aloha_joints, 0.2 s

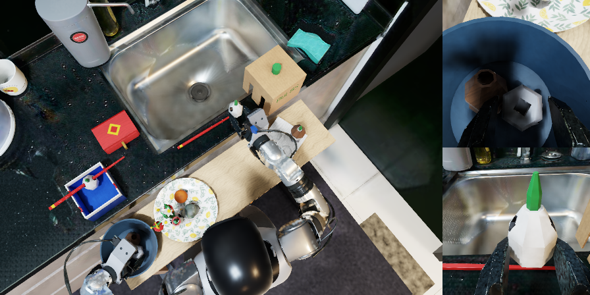R joints -17 -30 6 -18 42 29 -11, 393 -137 77, 96 25 -12, 26 -97 0, 38. L joints 48 59 32 -7 -23 -3 -71, 123 265 -57, 35 -58 -73, -85 -53 1, 46. Camera 4 45 1070, 29 -10 -95, -33 -95 0
[0.835, 1.038, 0.564, -0.126, -0.402, -0.052, -1.243, 0.59, -0.289, -0.524, 0.113, -0.322, 0.740, 0.510, -0.187, 0.49]

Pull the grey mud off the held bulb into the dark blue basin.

[0.991, 1.078, 0.811, -0.253, -0.534, 0.061, -1.313, 0.59, -0.286, -0.525, 0.114, -0.320, 0.738, 0.504, -0.180, 0.00]
